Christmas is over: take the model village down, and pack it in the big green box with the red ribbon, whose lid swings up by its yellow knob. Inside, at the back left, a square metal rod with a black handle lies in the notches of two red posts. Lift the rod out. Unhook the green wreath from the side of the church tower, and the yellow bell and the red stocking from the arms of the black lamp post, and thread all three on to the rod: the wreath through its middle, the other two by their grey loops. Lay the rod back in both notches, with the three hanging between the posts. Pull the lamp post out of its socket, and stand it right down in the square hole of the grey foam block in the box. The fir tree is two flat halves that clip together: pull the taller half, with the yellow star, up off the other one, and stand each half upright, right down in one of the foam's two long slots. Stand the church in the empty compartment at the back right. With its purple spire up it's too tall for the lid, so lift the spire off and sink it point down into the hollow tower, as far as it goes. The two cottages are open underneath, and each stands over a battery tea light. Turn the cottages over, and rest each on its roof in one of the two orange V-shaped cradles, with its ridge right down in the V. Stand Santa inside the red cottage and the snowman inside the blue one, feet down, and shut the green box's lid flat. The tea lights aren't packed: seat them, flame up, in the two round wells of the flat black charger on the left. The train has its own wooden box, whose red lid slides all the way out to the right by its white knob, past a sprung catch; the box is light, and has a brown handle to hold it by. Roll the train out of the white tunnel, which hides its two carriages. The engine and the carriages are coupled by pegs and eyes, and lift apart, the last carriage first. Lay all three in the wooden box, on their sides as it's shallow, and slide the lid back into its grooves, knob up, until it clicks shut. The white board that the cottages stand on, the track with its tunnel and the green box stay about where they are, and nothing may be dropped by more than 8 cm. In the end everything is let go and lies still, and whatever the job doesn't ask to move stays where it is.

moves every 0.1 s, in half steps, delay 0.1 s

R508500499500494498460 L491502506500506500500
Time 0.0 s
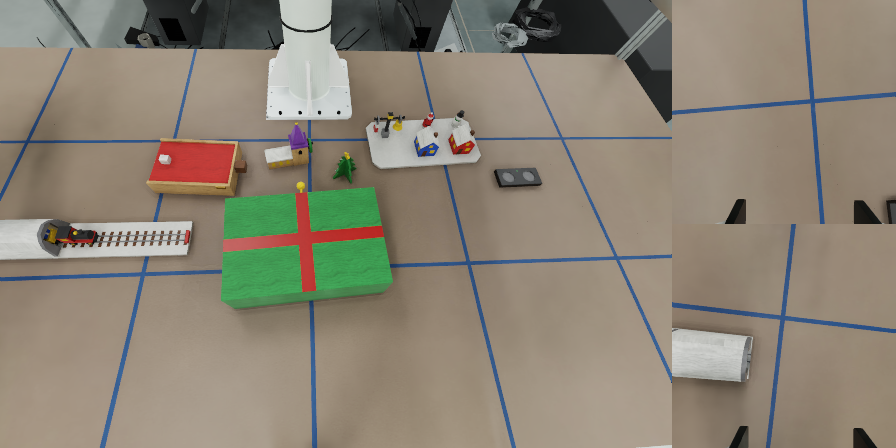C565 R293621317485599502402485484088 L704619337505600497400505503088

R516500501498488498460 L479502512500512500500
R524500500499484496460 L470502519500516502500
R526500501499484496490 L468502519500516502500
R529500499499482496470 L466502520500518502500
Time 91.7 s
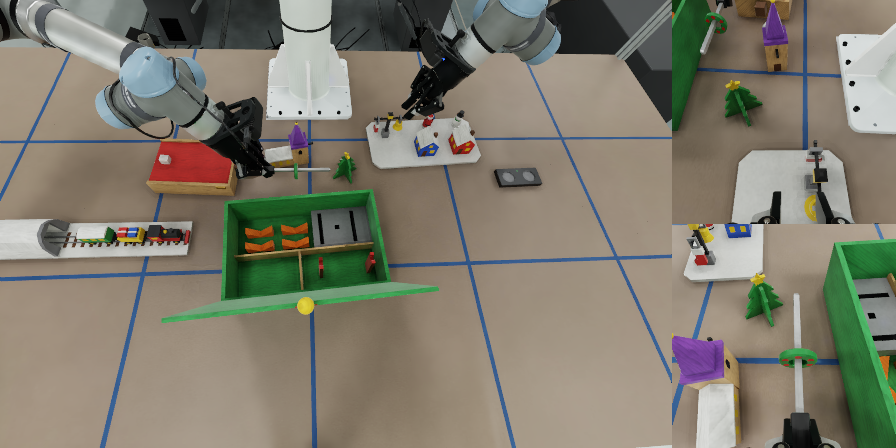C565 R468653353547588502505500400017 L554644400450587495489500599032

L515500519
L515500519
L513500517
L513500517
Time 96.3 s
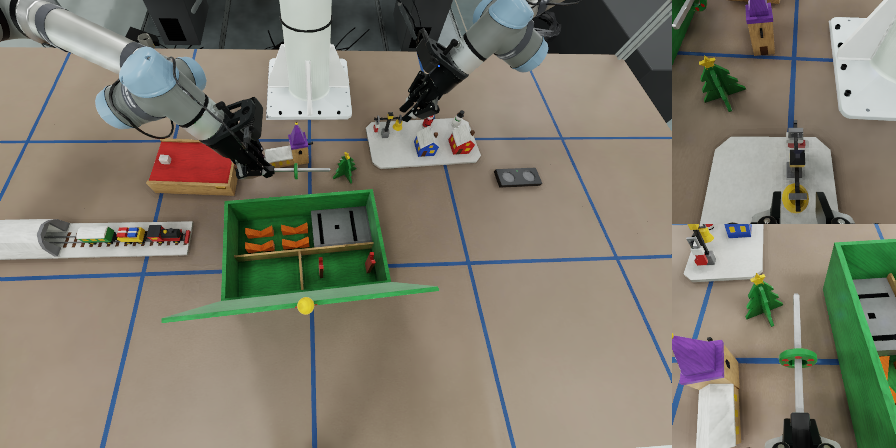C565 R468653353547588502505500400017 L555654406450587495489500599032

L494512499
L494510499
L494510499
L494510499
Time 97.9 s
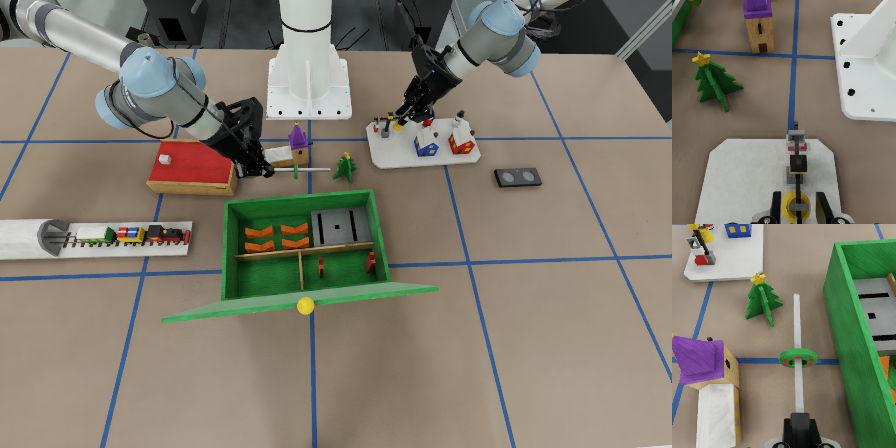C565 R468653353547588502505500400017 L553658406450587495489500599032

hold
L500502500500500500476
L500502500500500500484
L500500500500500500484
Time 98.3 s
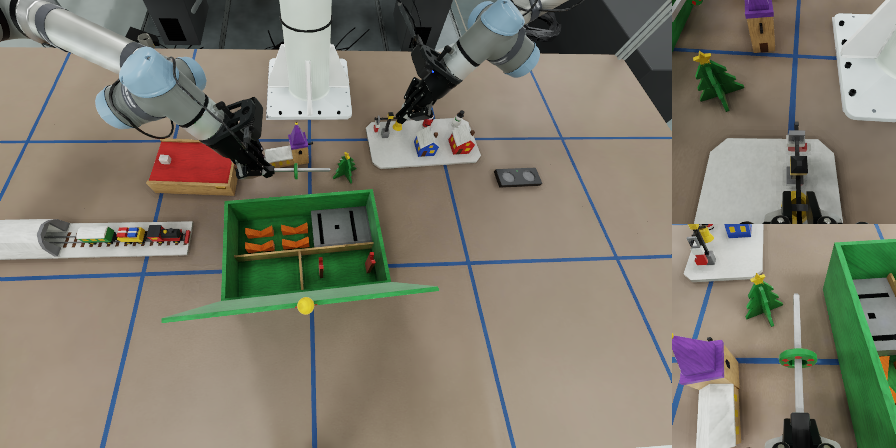C565 R468653353547588502505500400017 L553658406450587495488500599016

L500500500500500500484
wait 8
L500492500
L500482500
L500482500
L500486500
L512490500
L524494500
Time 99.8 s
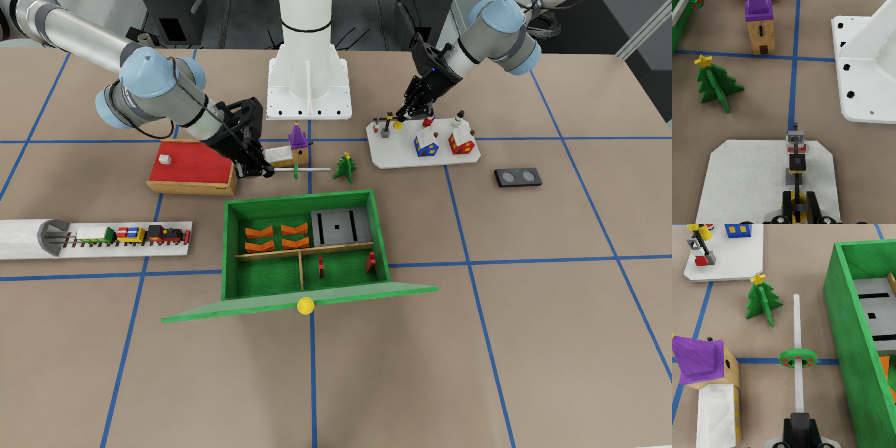C565 R468653353547588502505500400017 L553656406450587495488499599016

L526496501
L532496502
L538498503
L532498502
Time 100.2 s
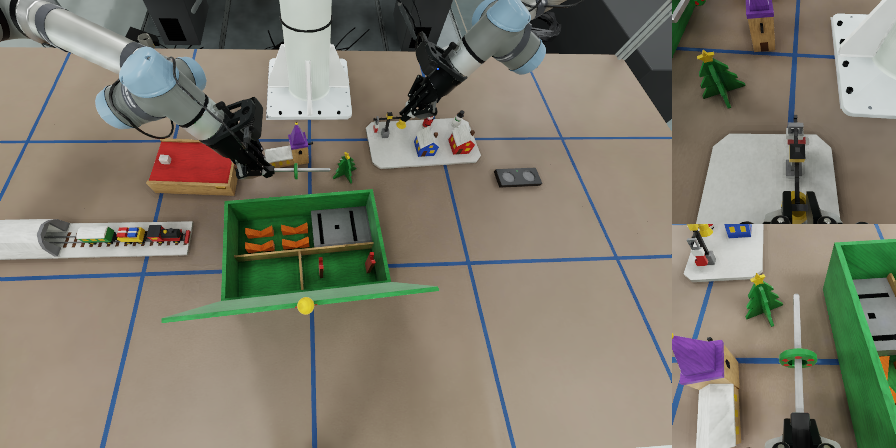C565 R468653353547588502505500400017 L557656406450587495488499599016

L538500503
L540500503
L536500503
L532482502
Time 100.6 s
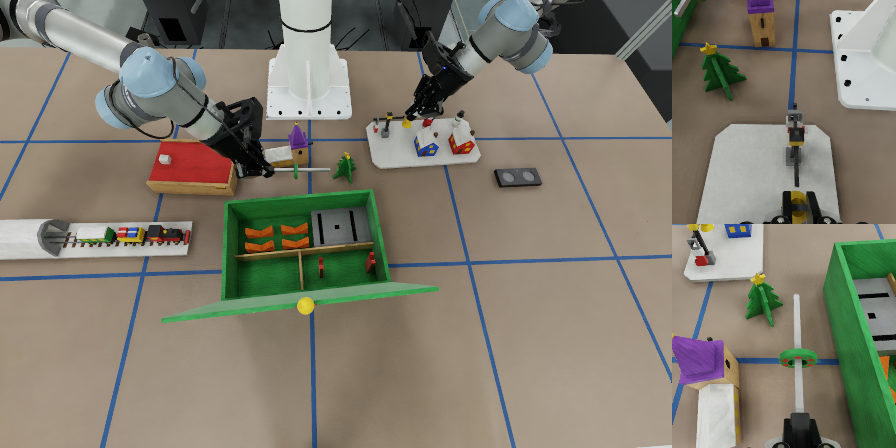C565 R468653353547588502505500400017 L561656407450587495488499599016

L528466501
L520424500
L511386498
L488368479
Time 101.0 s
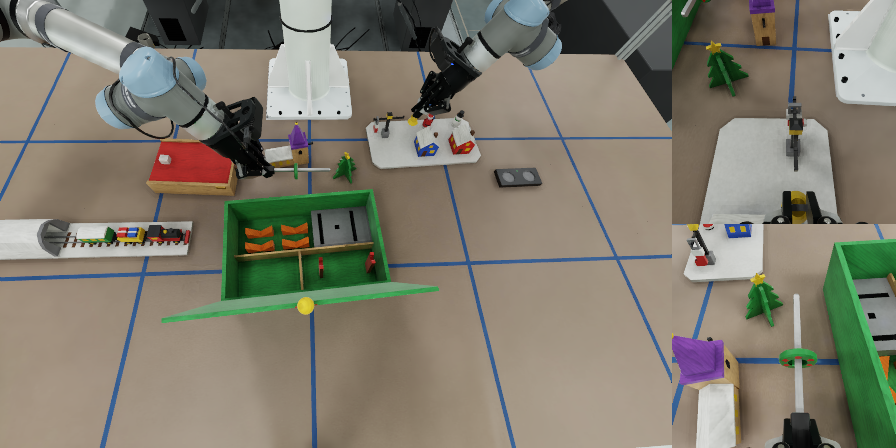C565 R468653353547588502505500400017 L564650407450587495488499599016

L464360463
L455392455
L453424455
L455454459500502502490
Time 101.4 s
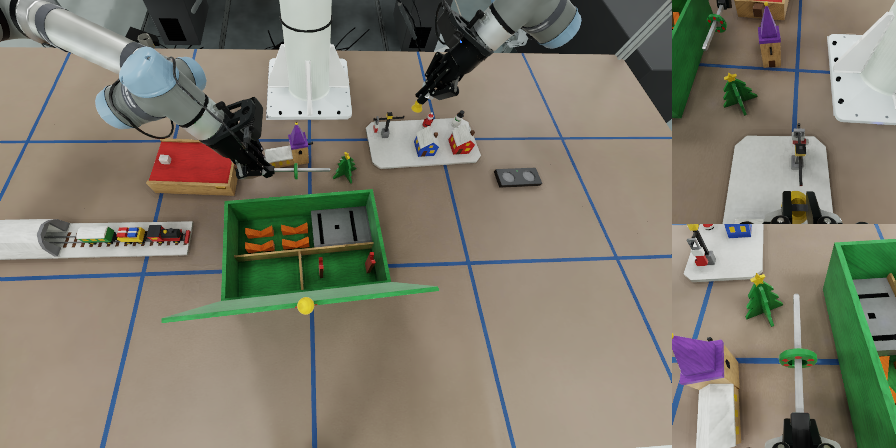C565 R468653353547588502505500400017 L560636403451587495488499599016

L458474462
L460484464
L462490464
L464494465
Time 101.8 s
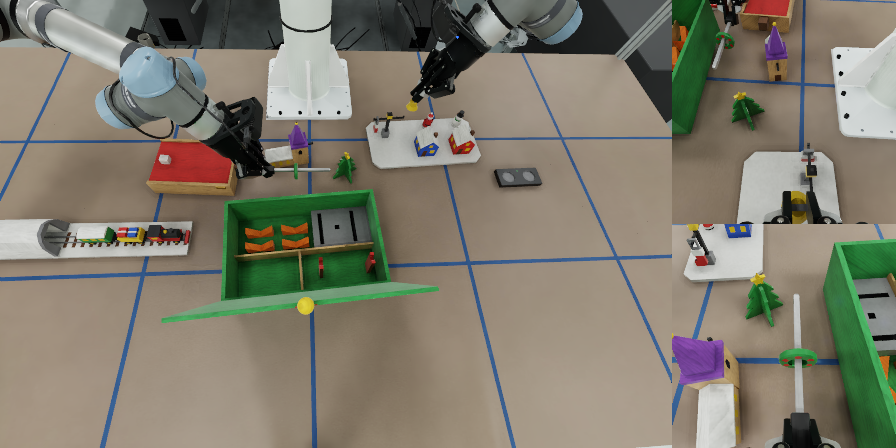C565 R468653353547588502505500400017 L555632399450586495489499599016

L469496470
L469498470
L467498468500502500490
L465500467
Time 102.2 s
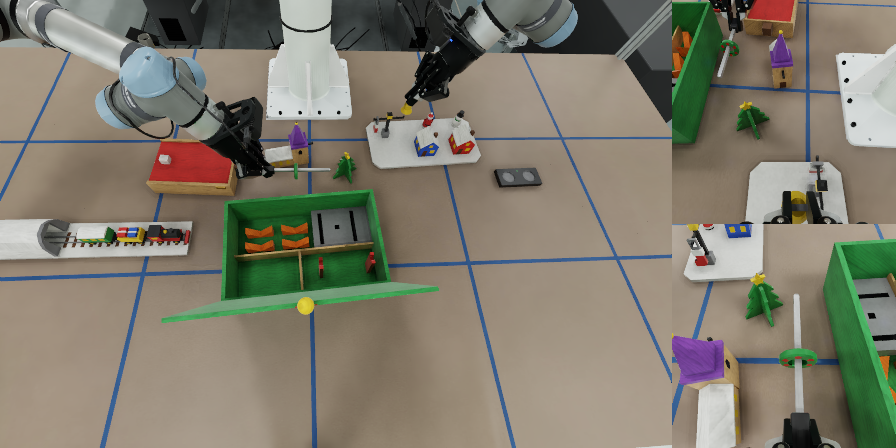C565 R468653353547588502505500400017 L551632395450586495489499599016

L466500465
L464500465
L464500465
L464500465
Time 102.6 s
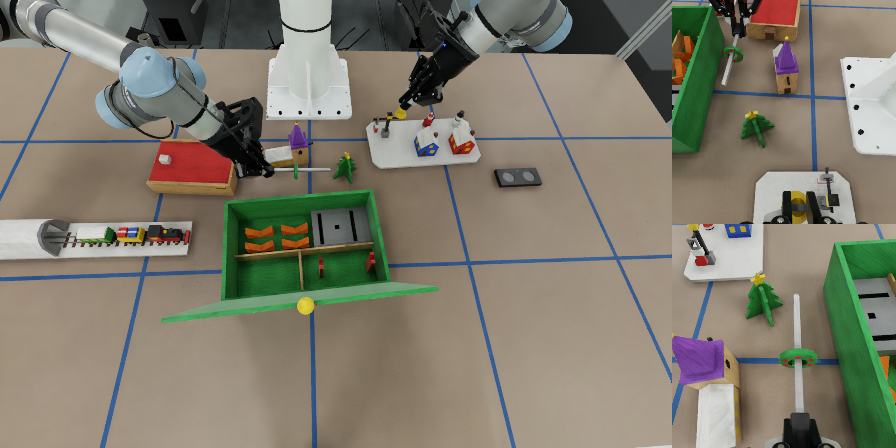C565 R468653353547588502505500400017 L547632391450586496490499599016

L469500468
L469500468498502500490
L469500468
L467500468
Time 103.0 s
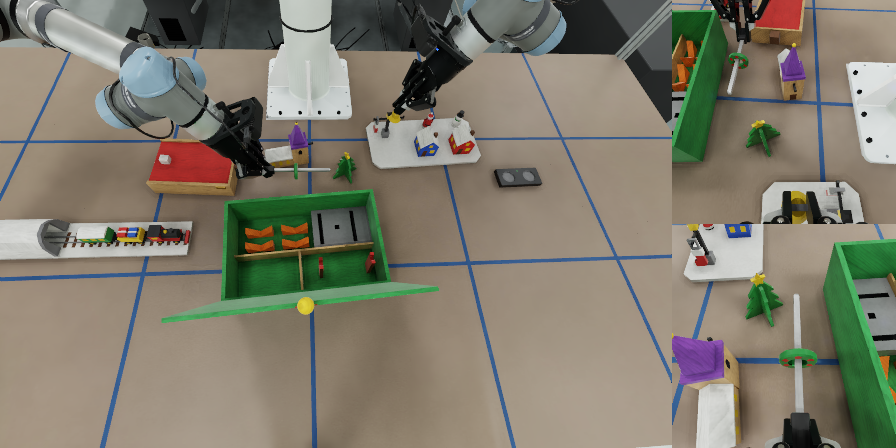C565 R468653353547588502505500400017 L543632388450586496490499600016

L466500465
L464500465
L464500465
L464500465
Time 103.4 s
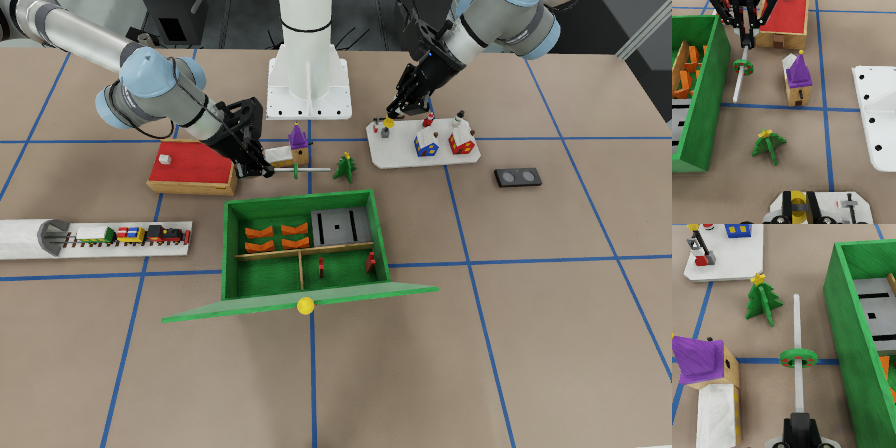C565 R468653353547588502505500400017 L539632384450586495491500600016

L467500470500502500490
L467500468
L467500468
L467500468
